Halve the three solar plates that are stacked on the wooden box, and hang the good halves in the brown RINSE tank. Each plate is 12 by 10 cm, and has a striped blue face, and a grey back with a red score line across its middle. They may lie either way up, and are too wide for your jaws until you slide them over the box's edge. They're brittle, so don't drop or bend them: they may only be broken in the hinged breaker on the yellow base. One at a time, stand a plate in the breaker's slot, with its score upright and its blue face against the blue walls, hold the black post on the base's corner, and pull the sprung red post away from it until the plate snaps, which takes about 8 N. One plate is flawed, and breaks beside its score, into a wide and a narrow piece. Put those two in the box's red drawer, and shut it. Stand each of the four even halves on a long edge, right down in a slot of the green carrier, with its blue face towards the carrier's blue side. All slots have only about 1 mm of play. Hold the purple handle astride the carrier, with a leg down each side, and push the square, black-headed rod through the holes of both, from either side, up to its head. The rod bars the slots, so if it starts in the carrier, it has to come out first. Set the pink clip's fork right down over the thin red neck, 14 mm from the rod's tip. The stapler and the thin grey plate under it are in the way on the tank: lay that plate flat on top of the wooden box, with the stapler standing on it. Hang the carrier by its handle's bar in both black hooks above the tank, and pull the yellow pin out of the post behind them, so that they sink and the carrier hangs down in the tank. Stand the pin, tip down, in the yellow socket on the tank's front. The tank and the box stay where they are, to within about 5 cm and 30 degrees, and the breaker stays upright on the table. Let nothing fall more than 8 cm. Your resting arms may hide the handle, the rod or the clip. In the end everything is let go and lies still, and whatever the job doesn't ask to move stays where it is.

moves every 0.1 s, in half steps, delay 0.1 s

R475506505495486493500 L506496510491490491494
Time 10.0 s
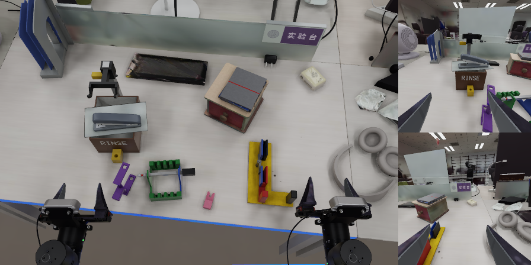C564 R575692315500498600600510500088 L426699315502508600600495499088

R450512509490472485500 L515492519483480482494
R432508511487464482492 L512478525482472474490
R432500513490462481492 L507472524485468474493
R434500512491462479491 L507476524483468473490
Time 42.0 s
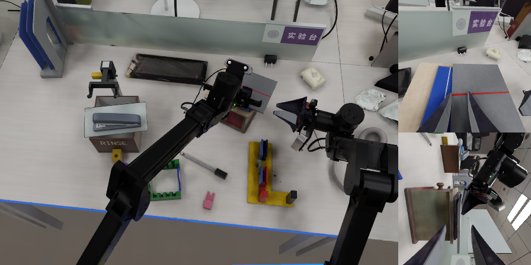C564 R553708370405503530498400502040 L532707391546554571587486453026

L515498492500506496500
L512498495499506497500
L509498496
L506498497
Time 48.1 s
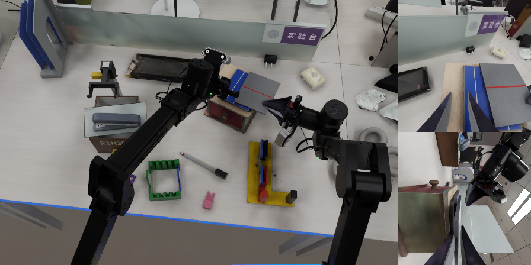C564 R543708375407503538498400502009 L517703395549556567585484451026

L494482506
L496492503
L497496501
L497496501
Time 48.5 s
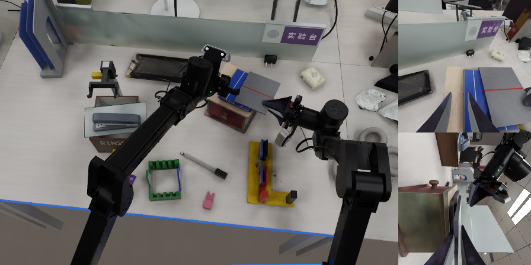C564 R543708375407503538498400502009 L517700396549554568585485450026

L497496501
hold
hold
hold
hold
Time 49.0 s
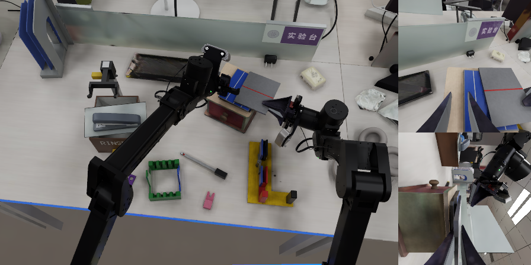C564 R543708375407503538498400502009 L517700396549554568586485450026

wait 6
R500498500500500500491
R500498500500500500491
R500500500500500500495
R500500500500500500495
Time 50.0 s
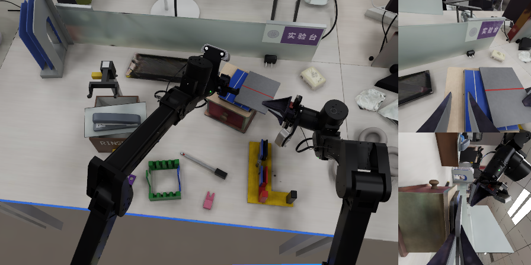C564 R543708375407503538498400502006 L517700396549554568586485450026

R500498500500500500495
hold
R500496500
R500490500
R500482500
R509462496
R519442490500502500495
R515444481491510504495
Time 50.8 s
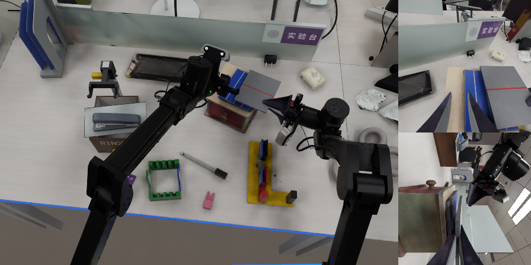C564 R543706375407503538498400503006 L517700396549554568586485450026

R515460476481518506495
R509474475473526508495
R506476476469530511495
R506480476469532511495
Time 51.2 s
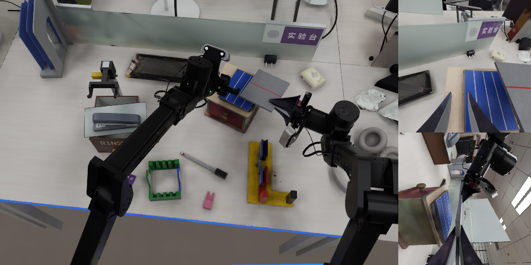C564 R546697369413505548502401514006 L517700396549554568586485450026

R506480476469532511495
R505484478469530511495
R505486482470528509495
R504494489478520506495
